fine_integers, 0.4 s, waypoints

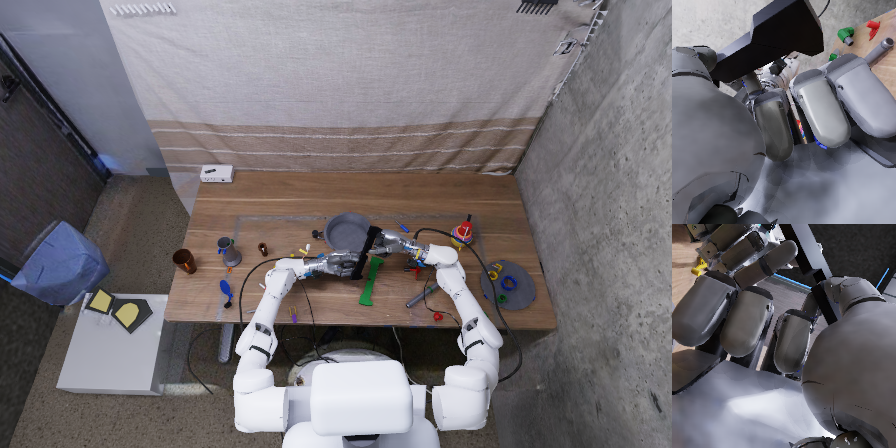R 530 -58 236, -54 83 15, -75 -56 35, 9, tips -43 -156 227, -43 -169 227, -22 -142 136, 2 -144 130, 17 -149 127. L 504 -34 207, -54 -63 55, 23 -74 -63, 25, tips -71 153 213, -71 189 216, -40 150 120, -16 154 117, 1 158 112. Camera -108 40 1402, 54 1 -84, -1 -100 -2
53045,-5803,23567,-14010,11180,19747,911,-4333,-15591,22658,-4273,-16877,22686,-2185,-14206,13606,182,-14396,13022,1727,-14870,12666,50398,-3406,20692,9693,11194,-27575,2536,-7090,15317,21348,-7140,18918,21590,-3981,14954,11959,-1558,15368,11669,107,15782,11189

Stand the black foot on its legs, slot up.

52973,-5808,23366,-14026,11225,19733,0,-4331,-15591,22658,-4273,-16876,22686,-2184,-14206,13606,183,-14394,13025,1728,-14870,12667,50380,-3502,20694,9695,11143,-27600,4768,-7577,14271,21561,-7440,19596,21674,-3981,14954,11959,-1558,15368,11669,107,15780,11192
